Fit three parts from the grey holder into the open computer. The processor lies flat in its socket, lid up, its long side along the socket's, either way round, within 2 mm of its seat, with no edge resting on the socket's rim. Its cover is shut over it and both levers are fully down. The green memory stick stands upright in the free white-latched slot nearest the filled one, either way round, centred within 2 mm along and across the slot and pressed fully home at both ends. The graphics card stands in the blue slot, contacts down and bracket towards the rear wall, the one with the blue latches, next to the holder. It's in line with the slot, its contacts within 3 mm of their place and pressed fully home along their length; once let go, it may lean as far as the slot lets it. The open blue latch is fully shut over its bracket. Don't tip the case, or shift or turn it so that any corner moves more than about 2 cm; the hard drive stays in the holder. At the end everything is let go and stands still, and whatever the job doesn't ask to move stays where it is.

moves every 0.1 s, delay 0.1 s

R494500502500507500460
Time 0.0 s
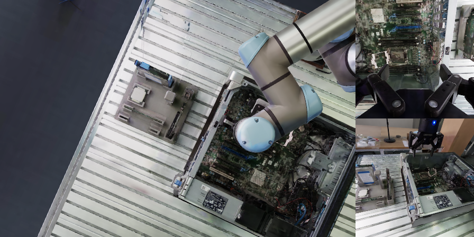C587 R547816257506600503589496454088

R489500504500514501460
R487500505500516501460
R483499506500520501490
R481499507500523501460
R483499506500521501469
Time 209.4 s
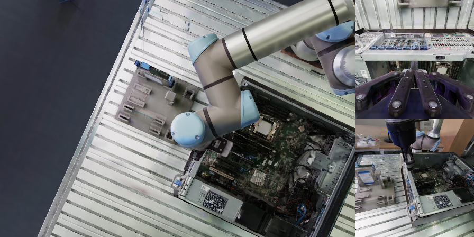C587 R522821250522597489457500410000

R482512509496500491500
R484511508496500492500
R488514506497500494500
R492517504498500496500
R495519502
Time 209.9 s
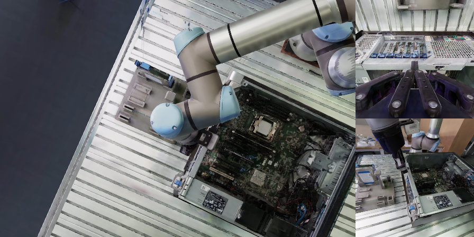C587 R517824253530594486457500410000

R497520501
R499517501
R500516501
R501515501
R501515501
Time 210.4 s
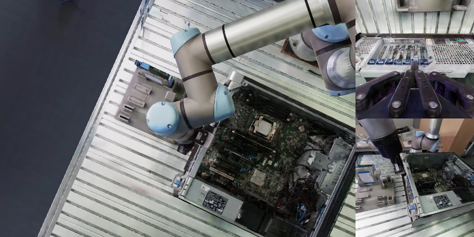C587 R517829253530594485457499410000

R501515500
R501514500
R502513500
R502512500
R502510500
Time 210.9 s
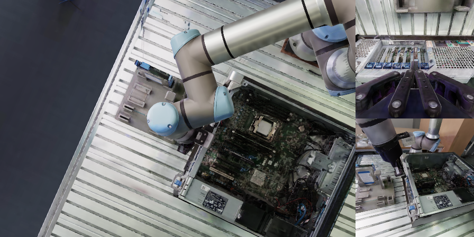C587 R517832253530594485457499410000

R502510500
R502509500
R502509500
R502508500
R502507500
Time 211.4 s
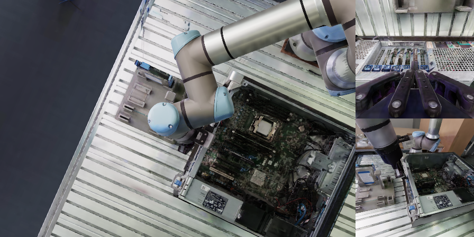C587 R517834253530594485457499410000

R502507500
R502507499
R502507499
R501507499
R501506500
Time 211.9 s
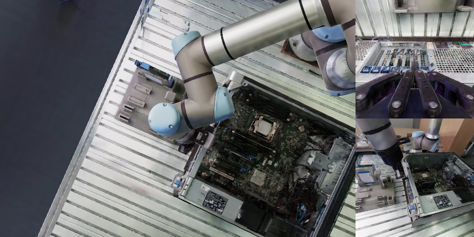C587 R517835253530594485457499410000

R501506500
R501506500
R502506500
R502507500
R502507500
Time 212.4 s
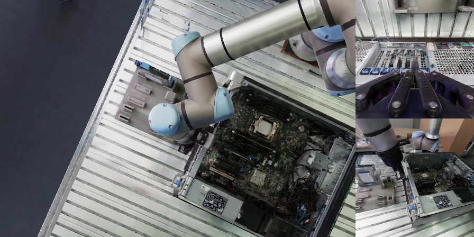C587 R517836253530594485457499410000

R501507500
R501506500
R501505500
R501504500
R501504500
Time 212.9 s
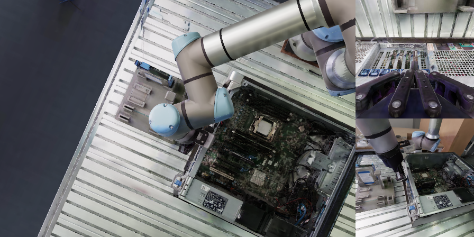C587 R517837252530594485457499410000

R501503500
R501502500
hold
hold
hold
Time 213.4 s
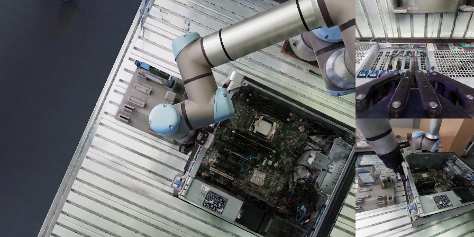C587 R518838252531594485457500410000

hold
hold
R500500500
R501501500
R501502500
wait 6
R501500499
R502500499
hold
hold
hold
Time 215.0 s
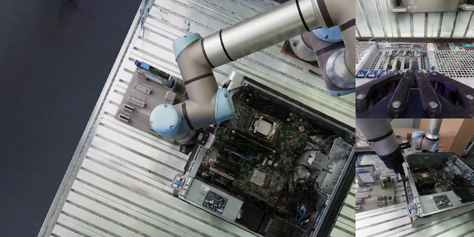C587 R518839252531594485457500410000

hold
hold
hold
R500500500
R501501499
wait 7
R501500500
hold
hold
hold
hold
hold
hold
R501500499
hold
hold
hold
hold
hold
hold
R501501500
R502501499
R502501499
R502500500
R502500500
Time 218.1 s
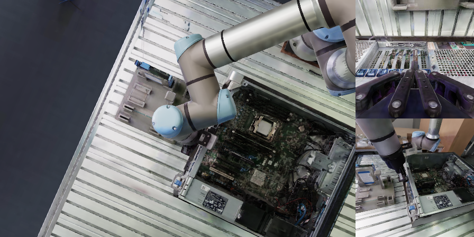C587 R519839252530594485457499410000

R502500500
R502500500
R502500500
R502501500
R502501500
R502501500
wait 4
R502501499
R502501499
R502501499
R502501499
R502501499
R502501499
R502501499
R502501499
R502501499
R502501499
R502501499
R502501499
R502501499
R502501499
R502501499
R501500500
R499500501
R498500502
R496500502
R492500504
R488499506
R484495508
R482491509
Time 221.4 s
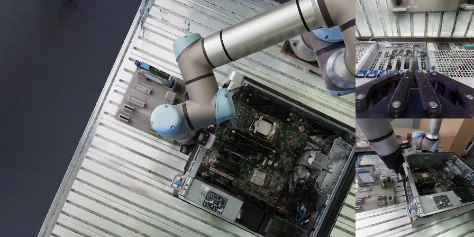C587 R518839252531594485457500410000

R481488509
R481486509
R482486509
R483484508
R483483508
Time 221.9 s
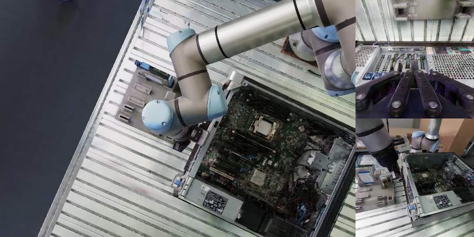C587 R513835255531594485457500410000

R484482508
R484482508
R484481508
R484481508
R484481508
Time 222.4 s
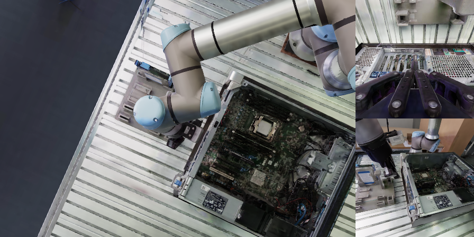C587 R508830257531594485457500410000

R487484507
R490488505
R493493504
R496496502
R497498502
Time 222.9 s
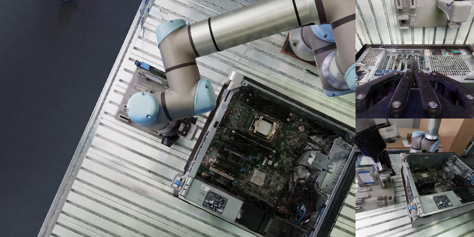C587 R506826258531594485457500410000

R498499501
R498500501
R498500501
hold
hold
hold
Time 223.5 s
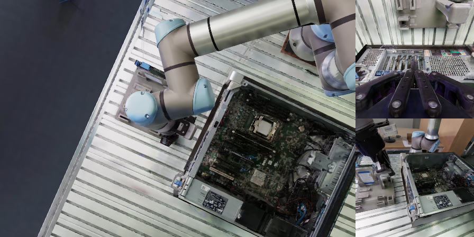C587 R505826259531594485457500410000

hold
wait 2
R501500500500500500540
R501500500500500500540
R501500500500500500540
R501500500500500500540
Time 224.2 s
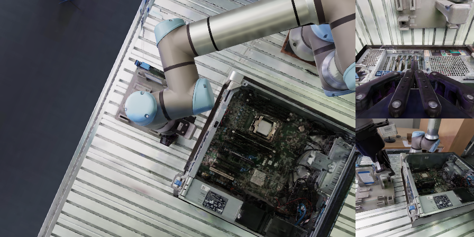C587 R505826259531594485457500410012

R501500500500500500540
R500500500500500500540
R500500500500500500540
R500500500500500500540
R500500500500500500539
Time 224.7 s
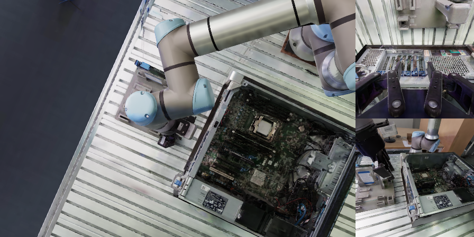C587 R505826259531594485457500410062

R500500500500500500525
R500500500500500500511
R500500500500500500507
hold
hold
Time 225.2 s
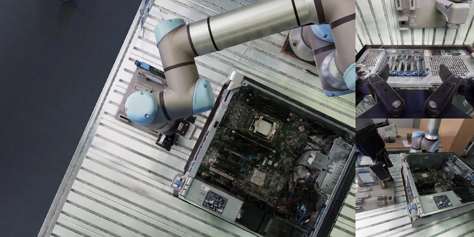C587 R505826259531594485457500410087

hold
hold
hold
hold
hold
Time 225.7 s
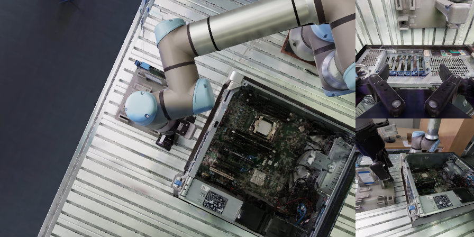C587 R505826259531594485457500410087

hold
hold
hold
hold
hold
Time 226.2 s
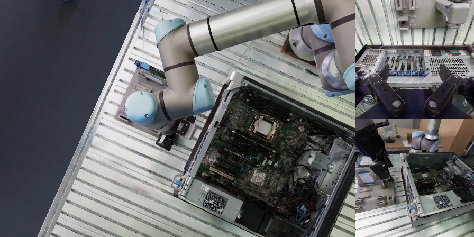C587 R505826259531594485457500410087

hold
hold
hold
hold
hold
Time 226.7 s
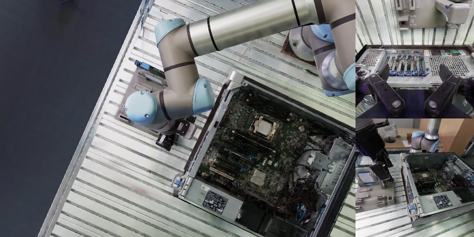C587 R505826259531594485457500410087

done
